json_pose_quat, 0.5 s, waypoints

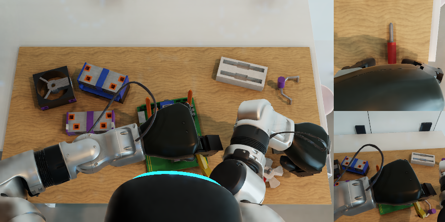R 281 -229 21, 24 6 -97, 10 -99 -3, 41, tips -31 58 136, -31 106 128, -56 40 57. L 222 -31 142, 8 -44 -89, 12 -88 45, 12, tips 0 73 129, 3 92 132, 43 42 57. Camera 0 0 859, 38 4 -92, 9 -100 -1
{"right": {"position": [0.281, -0.229, 0.021], "rotation": [0.023, -0.991, -0.048, -0.121], "gripper": 0.041, "thumb": [-0.031, 0.058, 0.136], "index": [-0.031, 0.106, 0.128], "middle": [-0.056, 0.040, 0.057]}, "left": {"position": [0.222, -0.031, 0.142], "rotation": [0.231, 0.970, 0.069, 0.027], "gripper": 0.012, "thumb": [0.000, 0.073, 0.129], "index": [0.003, 0.092, 0.132], "middle": [0.043, 0.042, 0.057]}}

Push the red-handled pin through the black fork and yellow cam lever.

{"right": {"position": [0.287, -0.233, 0.027], "rotation": [0.007, -0.990, -0.056, -0.125], "gripper": 0.047, "thumb": [-0.031, 0.059, 0.136]}, "left": {"rotation": [0.232, 0.970, 0.069, 0.027], "gripper": 0.000}}
